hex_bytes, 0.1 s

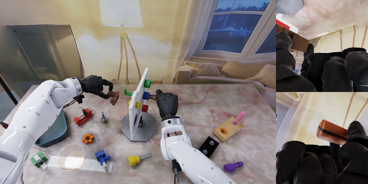R 105 515 475, -31 60 73, -24 70 -68, 21, tips -12 -133 178, -12 -169 182, -18 -134 104, -4 -136 98, 14 -135 95. L -144 526 516, 79 58 -22, 28 -1 96, 30, tips 8 133 195, 10 174 183, 1 131 108, 14 131 99, 30 132 94. Camera 720, 0 71 71, 100 0 0

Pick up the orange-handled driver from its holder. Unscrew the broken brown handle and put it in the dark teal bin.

800800800800800800FEC80080080080080080080080080080080080080080080088579878F8068B67F5FFF800800800800800800800800800800800800800800800
